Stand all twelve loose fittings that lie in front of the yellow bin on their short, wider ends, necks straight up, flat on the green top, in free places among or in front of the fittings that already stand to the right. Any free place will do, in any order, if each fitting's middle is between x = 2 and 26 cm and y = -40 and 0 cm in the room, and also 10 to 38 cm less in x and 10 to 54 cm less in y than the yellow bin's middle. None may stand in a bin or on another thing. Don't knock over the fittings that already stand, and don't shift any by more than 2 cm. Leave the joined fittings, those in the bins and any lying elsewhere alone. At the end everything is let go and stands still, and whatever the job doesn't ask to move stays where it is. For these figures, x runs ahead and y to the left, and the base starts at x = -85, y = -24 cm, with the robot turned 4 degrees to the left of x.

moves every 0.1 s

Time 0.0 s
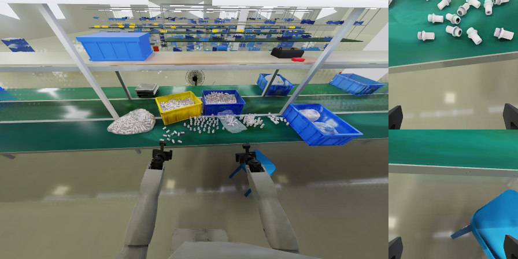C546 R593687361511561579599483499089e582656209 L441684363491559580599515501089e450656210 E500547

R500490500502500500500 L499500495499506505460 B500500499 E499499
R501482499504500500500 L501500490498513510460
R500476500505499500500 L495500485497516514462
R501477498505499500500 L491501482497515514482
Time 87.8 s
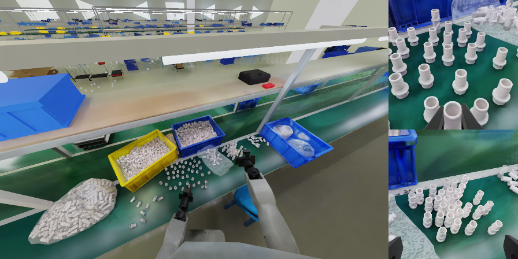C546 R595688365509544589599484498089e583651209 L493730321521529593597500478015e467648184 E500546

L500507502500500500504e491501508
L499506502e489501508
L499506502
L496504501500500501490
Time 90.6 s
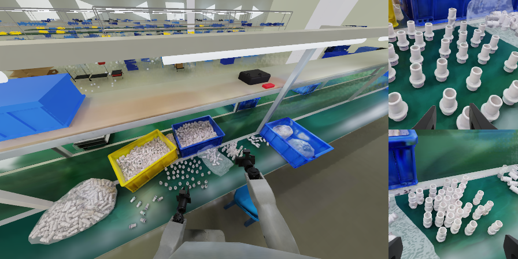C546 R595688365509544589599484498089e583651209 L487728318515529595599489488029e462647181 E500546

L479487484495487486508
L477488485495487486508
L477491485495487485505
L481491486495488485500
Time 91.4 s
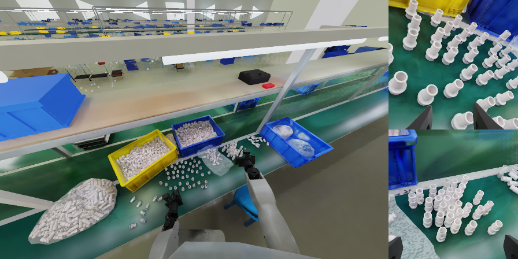C546 R595688365509544589599484498089e583651209 L466722309495541591583451527036e464642167 E500546

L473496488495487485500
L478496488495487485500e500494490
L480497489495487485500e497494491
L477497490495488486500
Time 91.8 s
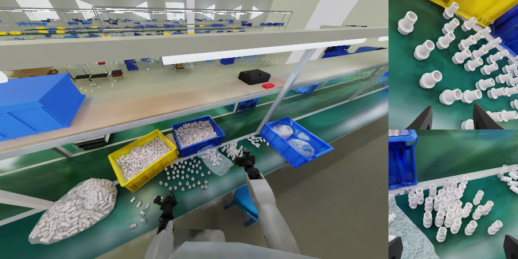C546 R595688365509544589599484498089e583651209 L456722305488550586563437545036e466640164 E500546

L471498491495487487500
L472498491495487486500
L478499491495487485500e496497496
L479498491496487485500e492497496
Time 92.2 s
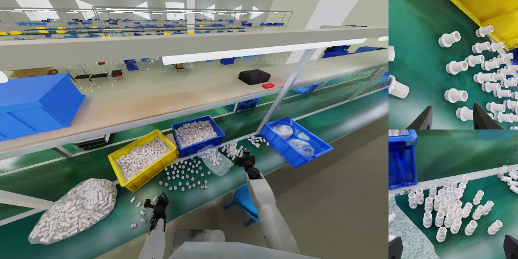C546 R595688365509544589599484498089e583651209 L445722302484559579539430560036e467639163 E500546

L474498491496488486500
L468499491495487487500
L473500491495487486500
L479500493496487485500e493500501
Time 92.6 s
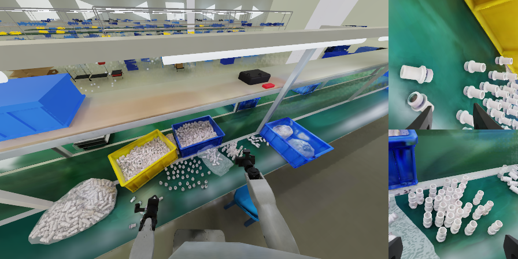C546 R595688365509544589599484498089e583651209 L432723297482568571512430571036e466640163 E500546

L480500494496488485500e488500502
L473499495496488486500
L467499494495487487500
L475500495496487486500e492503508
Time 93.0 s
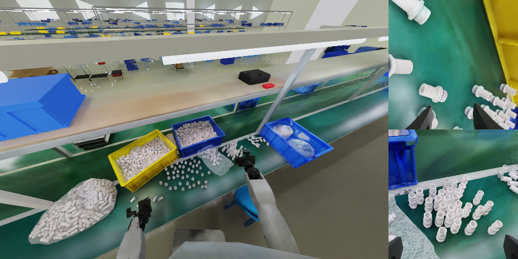C546 R595688365509544589599484498089e583651209 L421724294484576562484436575036e463641165 E500546

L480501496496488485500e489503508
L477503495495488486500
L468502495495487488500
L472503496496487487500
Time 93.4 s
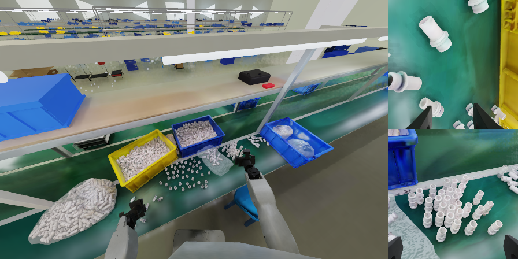C546 R595688365509544589599484498089e583651209 L411725292490583555459446574036e460643170 E500546

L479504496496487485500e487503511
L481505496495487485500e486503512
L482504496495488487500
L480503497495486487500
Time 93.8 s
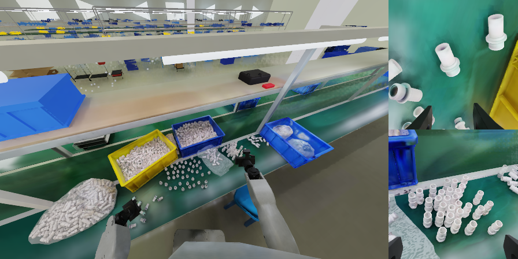C546 R595688365509544589599484498089e583651209 L403728289499588548436463567036e457645175 E500546

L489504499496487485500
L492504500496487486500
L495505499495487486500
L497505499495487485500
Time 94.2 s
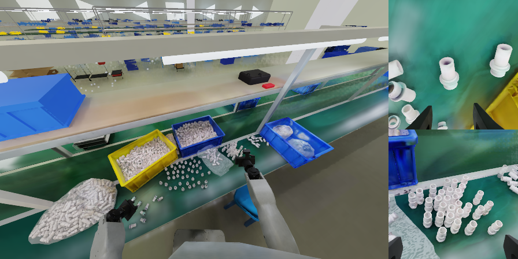C546 R595688365509544589599484498089e583651209 L400729288509590542419482556036e457647182 E500546

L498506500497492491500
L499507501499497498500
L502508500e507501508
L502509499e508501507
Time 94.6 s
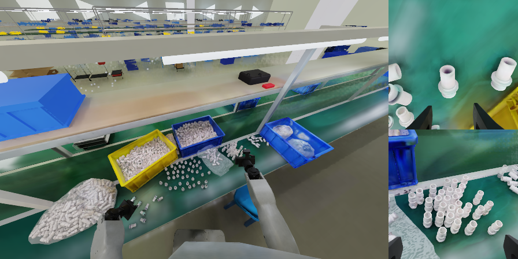C546 R595688365509544589599484498089e583651209 L398732288511591541415487552036e457648186 E500546

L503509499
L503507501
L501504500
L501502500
